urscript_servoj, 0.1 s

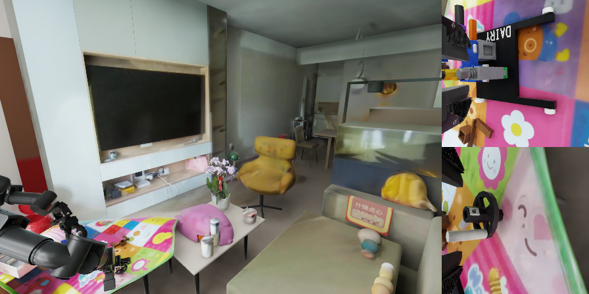R joints -53 -75 92 -108 119 -11 2, 421 -263 51, 51 42 -75, -67 74 -4, 82. L joints -70 47 -85 -114 -134 -53 24, 408 44 128, 8 -49 -87, 99 13 2, 33. Camera -243 -1218 1021, 89 39 -24, 41 -91 0
servoj([-0.9240, -1.3106, 1.6140, -1.8780, 2.0756, -0.1943, 0.0310]) # right
rq_move(0) # right
servoj([-1.2145, 0.8151, -1.4767, -1.9917, -2.3355, -0.9307, 0.4153]) # left
rq_move(152) # left

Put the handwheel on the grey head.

servoj([-0.8991, -1.3034, 1.6280, -1.8312, 2.1119, -0.1253, 0.0056]) # right
rq_move(2) # right
rq_move(150) # left
